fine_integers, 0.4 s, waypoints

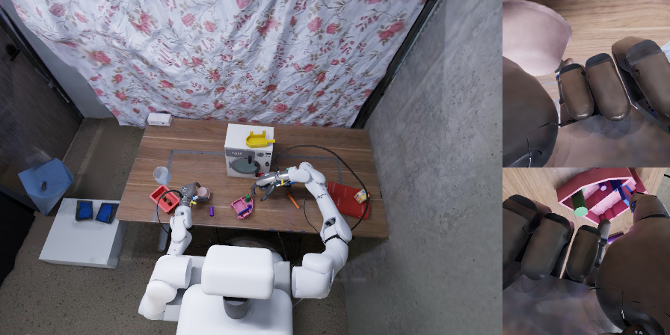R 456 -46 118, -40 14 -91, -62 -77 15, 31, tips -63 -141 232, -63 -182 231, -25 -141 141, -5 -144 132, 11 -151 128. L 482 268 54, 22 -26 -94, 76 64 0, 66, tips -78 127 218, -83 210 221, -35 149 126, -21 153 116, -2 162 108. Camera -126 -21 1383, 52 2 -86, 7 -100 2
45645,-4618,11767,28674,-10702,-6774,3115,-6325,-14114,23221,-6273,-18218,23057,-2471,-14146,14110,-513,-14352,13152,1077,-15131,12818,48229,26758,5436,11876,25536,-2093,6650,-7821,12652,21757,-8274,20955,22096,-3484,14921,12550,-2146,15347,11623,-249,16218,10835

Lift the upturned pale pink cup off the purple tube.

45643,-4615,11777,28674,-10723,-6746,3434,-6306,-14147,23212,-6255,-18174,23045,-2472,-14146,14110,-513,-14352,13152,1076,-15132,12818,50118,28171,1989,11900,25545,-2071,5194,-7826,12635,21755,-8271,20953,22097,-3486,14924,12543,-2147,15348,11621,-249,16218,10835
